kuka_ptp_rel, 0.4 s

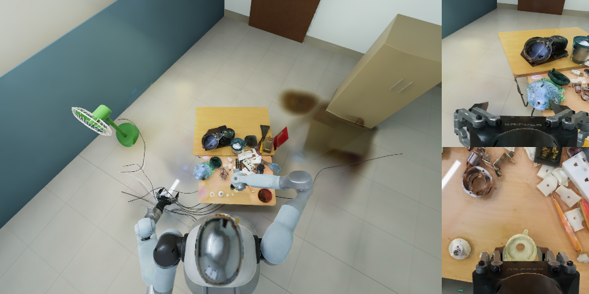R joints 17 55 -86 104 145 -18 60, 349 -104 57, 1 -1 -100, 16 -99 1, 52. L joints 108 -79 -72 -135 -16 34 41, 300 331 250, 79 -21 -58, -25 -97 2, 104. Camera 76 -12 1432, 41 2 -91, 2 -100 -1

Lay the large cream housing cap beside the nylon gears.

R: PTP_REL {A1 -0.86, A2 -3.99, A3 -1.65, A4 2.78, A5 -3.42, A6 0.39, A7 -1.54}
R: GRIP(45.1)
